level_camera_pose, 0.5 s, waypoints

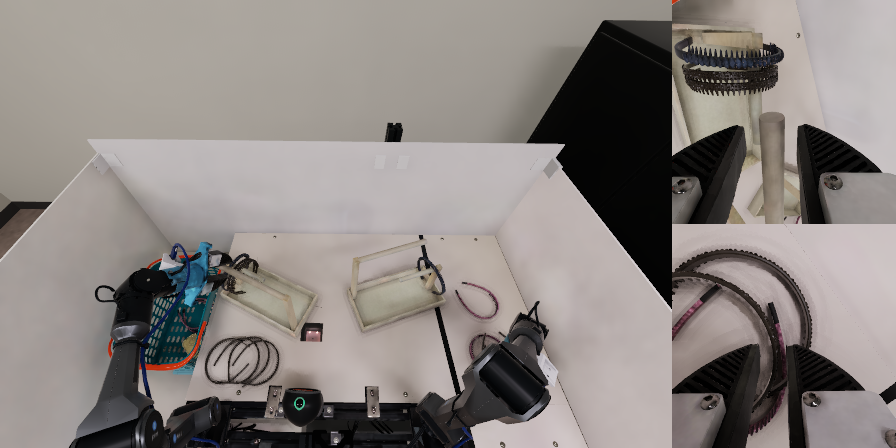R 478 887 177, 12 98 -16, -63 -5 -78, 19. L -308 682 396, 32 72 62, 32 -70 64, 37. Camera 923, 1 77 64, 100 -1 0
R619722294512598484437495422019 L423671349532572562532430564037

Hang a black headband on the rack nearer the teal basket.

R619724294513598484439495421018 L423670349531571563531430564000
